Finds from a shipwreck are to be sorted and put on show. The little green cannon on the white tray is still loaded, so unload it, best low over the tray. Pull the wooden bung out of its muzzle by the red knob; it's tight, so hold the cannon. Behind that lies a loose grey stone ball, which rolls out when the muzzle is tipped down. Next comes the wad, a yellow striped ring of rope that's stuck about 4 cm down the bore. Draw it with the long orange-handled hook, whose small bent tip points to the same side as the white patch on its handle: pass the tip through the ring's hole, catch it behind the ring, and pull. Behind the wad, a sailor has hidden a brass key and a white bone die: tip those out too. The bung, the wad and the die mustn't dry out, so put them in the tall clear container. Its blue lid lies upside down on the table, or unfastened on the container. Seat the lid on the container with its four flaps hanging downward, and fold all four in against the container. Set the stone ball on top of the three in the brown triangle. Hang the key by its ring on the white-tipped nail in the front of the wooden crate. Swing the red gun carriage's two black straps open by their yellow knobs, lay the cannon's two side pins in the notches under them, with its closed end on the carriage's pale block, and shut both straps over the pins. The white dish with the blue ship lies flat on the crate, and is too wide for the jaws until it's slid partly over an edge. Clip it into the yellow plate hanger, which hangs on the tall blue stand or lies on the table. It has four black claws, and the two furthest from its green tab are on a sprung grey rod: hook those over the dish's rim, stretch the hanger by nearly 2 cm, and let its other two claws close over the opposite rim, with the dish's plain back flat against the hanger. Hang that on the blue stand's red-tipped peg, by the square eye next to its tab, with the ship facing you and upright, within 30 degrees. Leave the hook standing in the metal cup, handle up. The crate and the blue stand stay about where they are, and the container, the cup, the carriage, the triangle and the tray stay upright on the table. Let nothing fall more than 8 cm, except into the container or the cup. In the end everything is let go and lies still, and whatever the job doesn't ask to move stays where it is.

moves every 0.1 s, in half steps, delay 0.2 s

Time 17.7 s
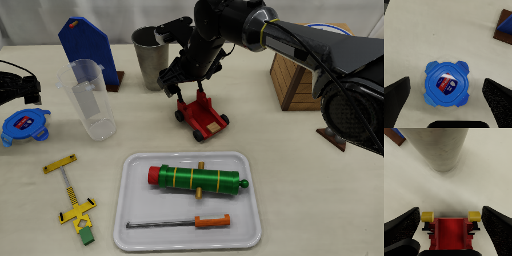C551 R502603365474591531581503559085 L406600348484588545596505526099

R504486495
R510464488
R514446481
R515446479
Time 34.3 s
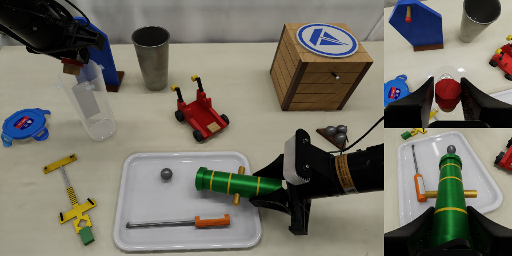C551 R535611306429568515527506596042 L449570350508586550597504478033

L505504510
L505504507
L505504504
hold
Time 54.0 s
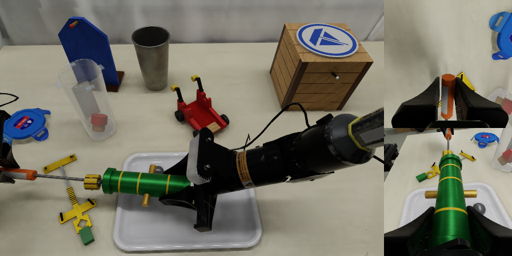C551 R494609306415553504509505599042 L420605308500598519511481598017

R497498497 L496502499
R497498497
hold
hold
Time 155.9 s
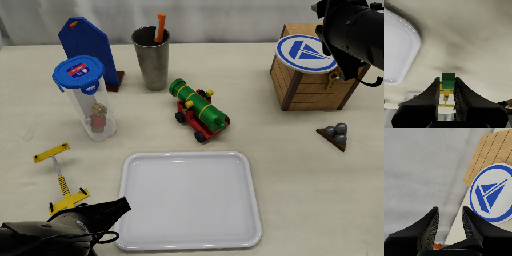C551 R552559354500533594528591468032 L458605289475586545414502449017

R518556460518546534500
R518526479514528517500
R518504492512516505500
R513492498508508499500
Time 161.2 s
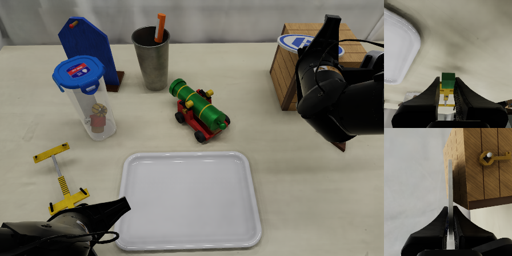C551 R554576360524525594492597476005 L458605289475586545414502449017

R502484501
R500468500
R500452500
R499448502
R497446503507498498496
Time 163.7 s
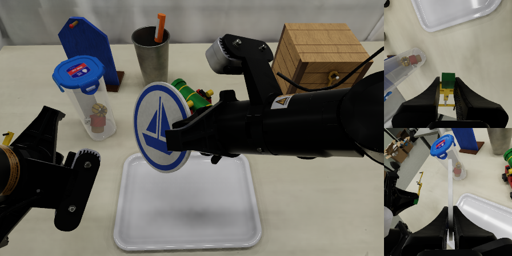C551 R499572302428559537567546558005 L451582302496586551474549417017

R472506471513470488496 L497390561516434432490
R484500488510486495496 L503388564513434430490
R490494499506496500496 L520396565506438426490
R492494503 L532404567501442422490
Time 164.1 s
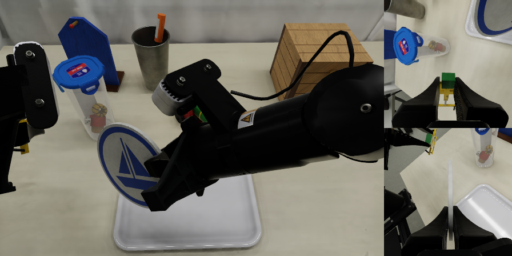C551 R493575294427566520552534578005 L447562312505580560532556424017

R492494503 L556436561489448421490
R492494503 L576462555477454419490
R492496503 L598498542463462423490
R496496505 L612524533455468427490
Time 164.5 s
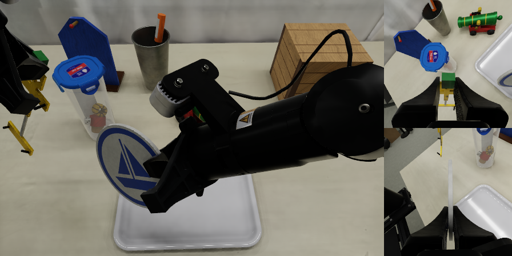C551 R493575294427566520552534579005 L452550321517577562570535437017

R499498504 L616548521449474437490
R499498504 L617558514445478445490
R502500507 L610558507449480456490
R505502510 L600556504452482461490
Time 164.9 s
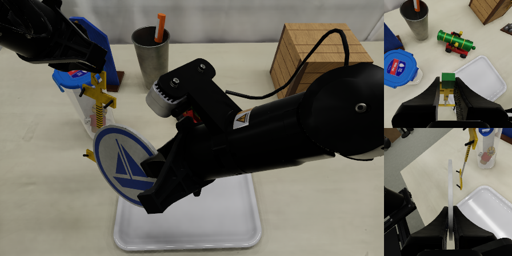C551 R492574294427565520551533579005 L469557326537581545585490449017

R513512519 L570536502468488473490
R523520528 L544518504482492482490
R525522527 L524502505495494490490
R523524517 L515496507500496494490
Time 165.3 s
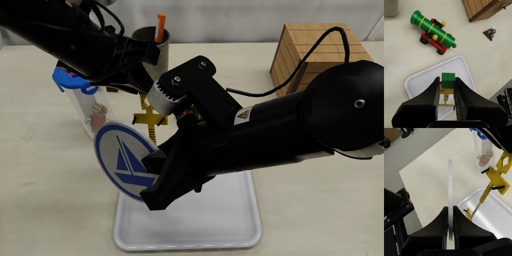C551 R493575297427564522551531580005 L483567325549583527585461463017

R513518503494498498496 L510494506
R508514497493498499496 L509494508
R505510491493500499496 L509496508
R505508491494500500496 L509496508
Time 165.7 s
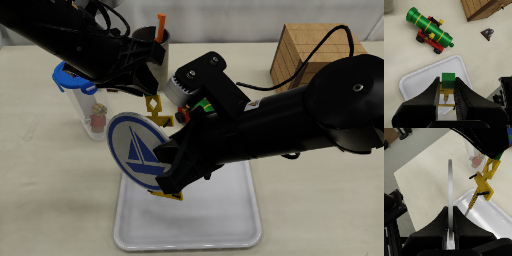C551 R495576300427564522551530580005 L483567325550583526584460464017

R505508491493500499496 L506496508
R505508491493500499496 L503496505
R504506493
R502506494
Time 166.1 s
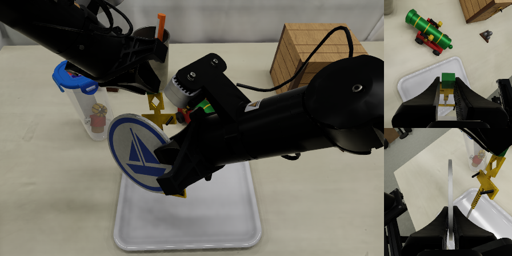C551 R495577300427565522551531580005 L484567326551582527584460464017

R503502497
hold
hold
hold
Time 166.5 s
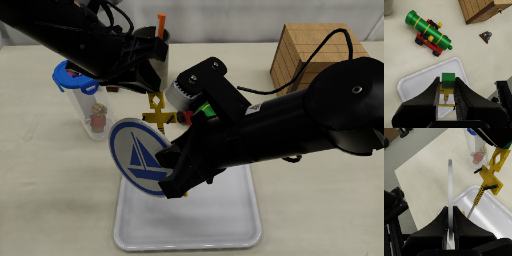C551 R496578299427565520551532580005 L484566326551582527584460464017

hold
R502500504
R505500510502498501496
R510502516
R513506519501494498496
R513510519
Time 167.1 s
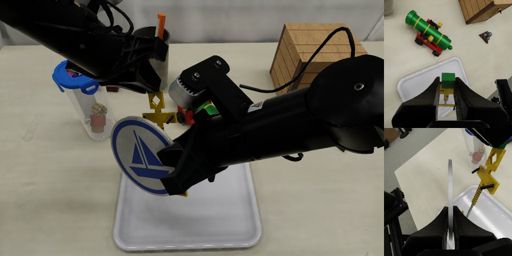C551 R497577301427565521551533579005 L484566326551582527584460464017

R511514518
R505508515
R504506514
R501504508
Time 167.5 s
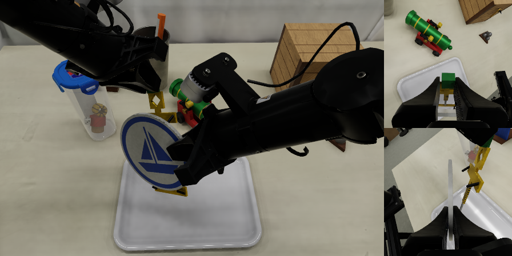C551 R500579303427566519551532580005 L484566326551582527584460464017

R498502506
R497504500
R498508496
R499514492
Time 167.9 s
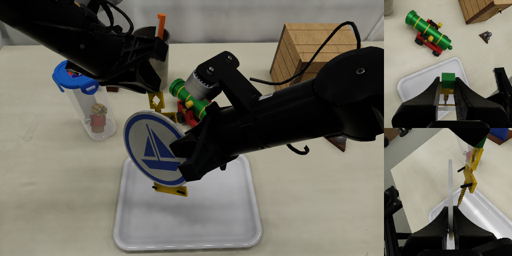C551 R500580305427566520550532580005 L484566326551582527584460464017

R500518487
R500520487
R500520487
R499522483
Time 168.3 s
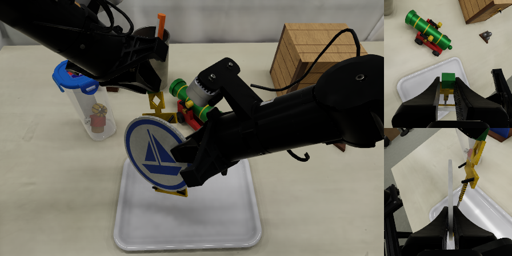C551 R501582304427566519550533580005 L485566326551582527584460464017

R500522482
R502520483
R502516486
R501512490
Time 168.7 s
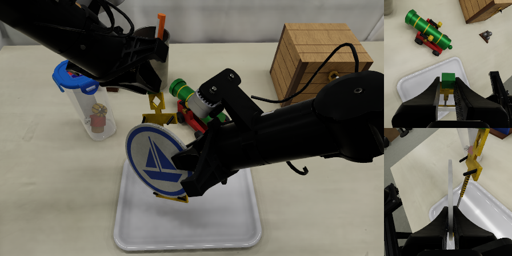C551 R501584302427565519551533580005 L485567326551582527584460464017

R501510493
R501508493
R501508493
R501508493
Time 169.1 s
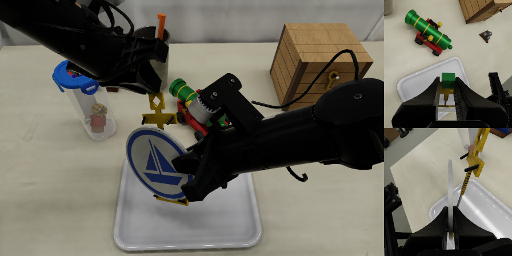C551 R501585301426565520551533580005 L485567326551582527584460464017

R502506494
R501504496
hold
hold
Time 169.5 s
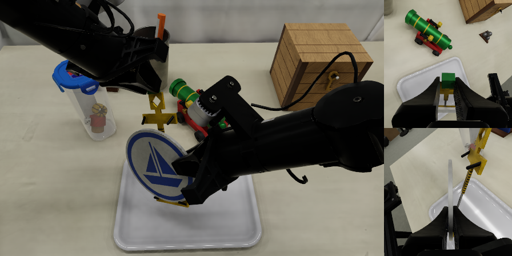C551 R501585301427565520550532580005 L485567326551582527584460464017

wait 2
R502502501497500503496
R503504503495502503496
R505506504489504506496
R505506507483506507496
R506508508479506509496
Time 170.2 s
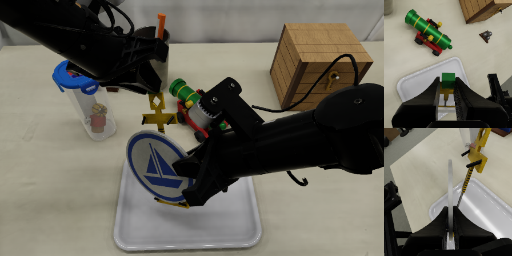C551 R501586301426565520551533580005 L485567326551582527584459464017

R505512507478506507496
R505510507479506509496
R502510507481508507496
R502506504486506504496
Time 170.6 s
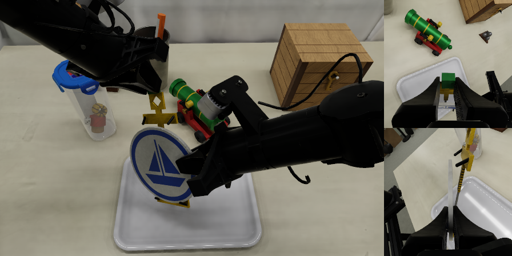C551 R502586301425563517552541575005 L485567326551582527584459465017

R500506503490502502496
R499504502493500502496
R499504502493500502496
R497500503493500502496
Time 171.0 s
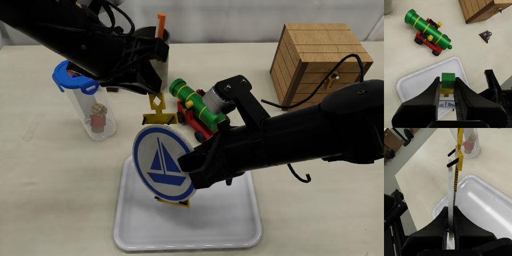C551 R503587302424563516553546571005 L485567326551582527584459464017

R498496506493500502496
R495494509
R495492509
R495492509
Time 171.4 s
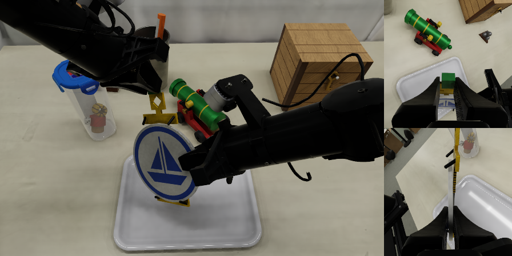C551 R503587302424562516554548570005 L485567326551582527584459465017

R495494506
R496498505
R495498503
R496498502
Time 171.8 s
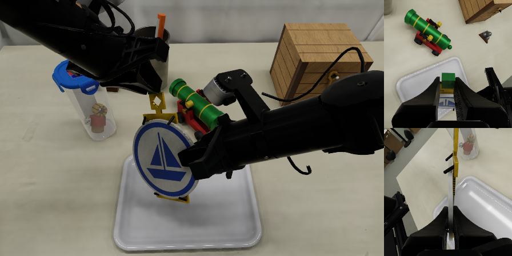C551 R503586303424562516554548569005 L485567326551582527584459465017

R496498502
R495498503
R496498502
hold
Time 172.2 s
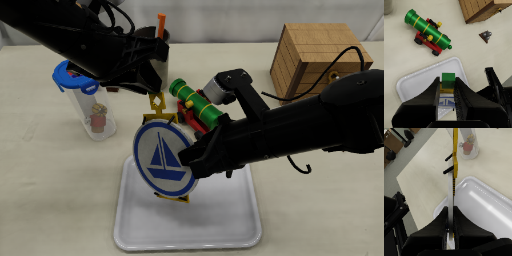C551 R502585304423563515554549569005 L485567326551582527584459465017

hold
hold
hold
R498500499500500500518
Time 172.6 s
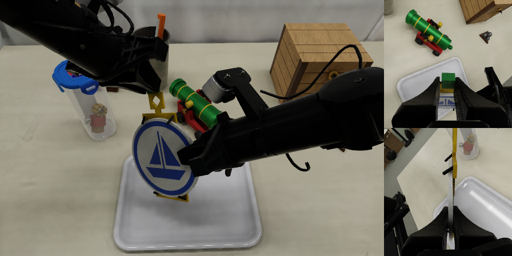C551 R502585304423562515553549569005 L484567326551582527584459465017

R498500499500500500518
R500500500500500500511
R502498504
R505496504
R509492502
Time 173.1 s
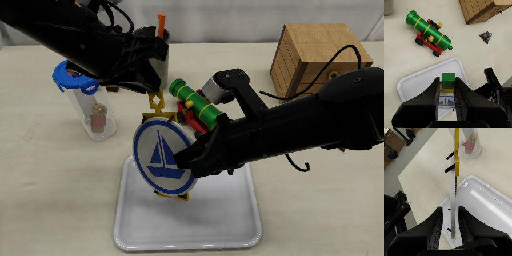C551 R502586303423562514552549569021 L484566326551582527584459465017

R518484500
R527476499
R535468496
R539466494
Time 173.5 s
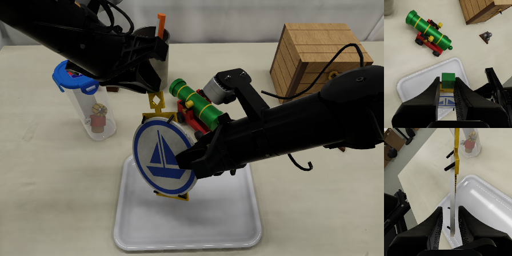C551 R503585303423563513552549570021 L484566326551582527584459465017

R548462491
R554460489
R549464489
R540472490
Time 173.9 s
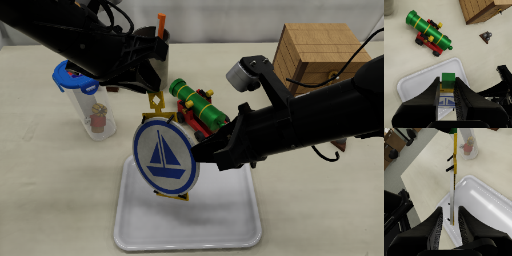C551 R509579303423562514552549570021 L484566326551582527584459465017

R525484492
R514492496
R507496498
R506496500
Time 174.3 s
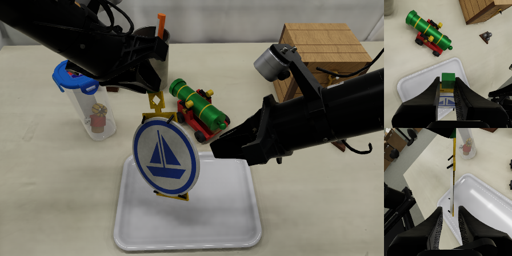C551 R515575301423562513552549570021 L484566326551582527584459465017

R504496501
R504496501
R503498500
hold
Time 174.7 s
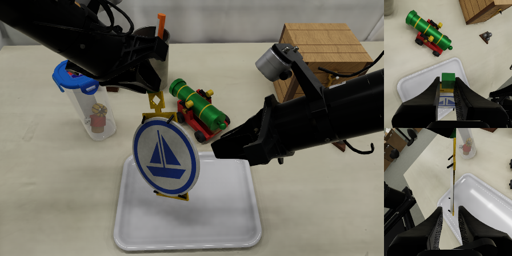C551 R515575301423562513552549570021 L484566326551582527584459465017

hold
hold
hold
hold
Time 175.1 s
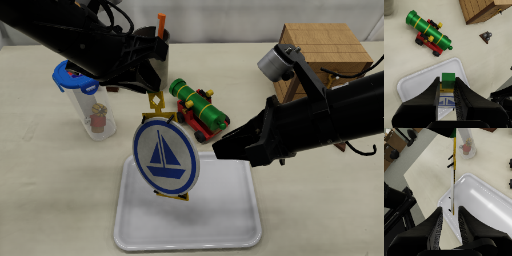C551 R515575301423562513552549570021 L484566326551582527584459465017

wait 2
R500492518497508503505 L499490510506498500490
R498482536495512509505 L496480520511496499490
R498466570489522519508 L489456543523492498490
R494454598485530527506 L481436565535488499490
R494446611483532532508 L475424581543486500490
R494444614480530536506 L470420587544484501490
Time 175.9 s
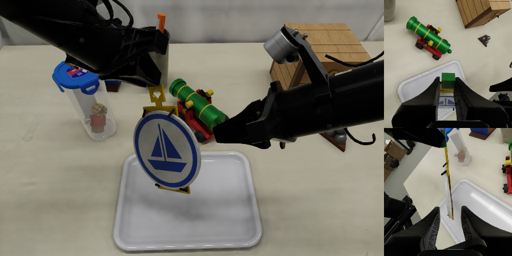C551 R516571310421557521556556561031 L484562330551579534584461463017

R497444614481526537506 L464422588544482501490
R498444612483524538500 L460424587543480503490
R501444612484520539500 L451432587541478504490
R501444612486520541500 L444436589541478504490
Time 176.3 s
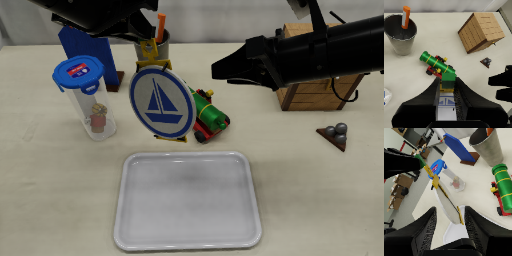C551 R515564326416546531555569547038 L481552341548570552587469462017

R501454594488514535500 L433456587539476507490
R501462575492510528500 L424472585535474512490
R497476543496504517500 L416498576529474515490
R496486520496500510500 L411518566523476517490
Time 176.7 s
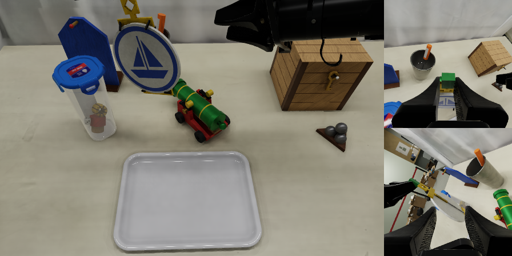C551 R515556344413531539545582535039 L472543353540559570592478467017

R493494505498496506500 L409540554515476516490
R494498500 L410554544510478516490
R494498500 L412562535507480517490
R494498500 L414564529504482517490
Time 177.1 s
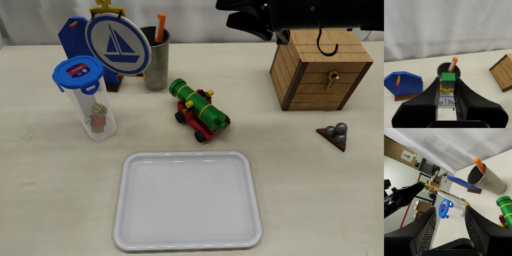C551 R515554348413528541542585532039 L457548363524554581597489478017

R496498499 L417566523503484518490
L419566520504486520490
L433554516503488515490
L449540514502490510490
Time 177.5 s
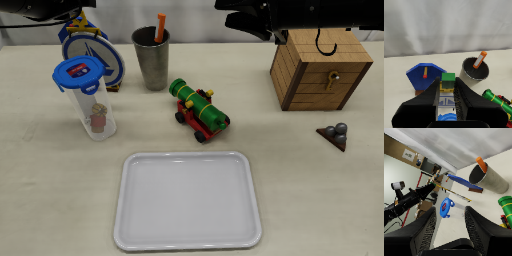C551 R514554348412527539541585532039 L446558365513556581599496487017

L470520511503494505490
L482506508505496504490
L491500508506498502490
L493498508
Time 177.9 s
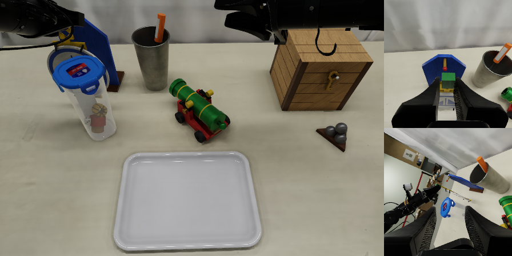C551 R514554348412527539540586532039 L438565366506558581600501492017

L493498508
L493498508
L495500506
hold
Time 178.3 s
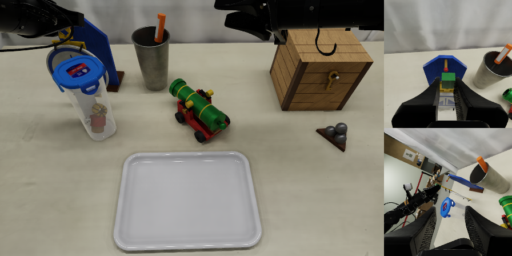C551 R514554348412527539540586532039 L438564367506557582600501492017

hold
hold
hold
hold
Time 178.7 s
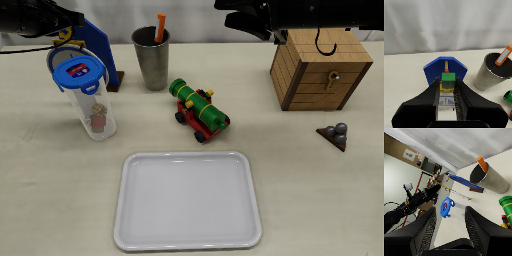C551 R514554348412527539540586533039 L438564367506556583600501492017

L501502508
L501502517
L503502527
L503498534
L503494527
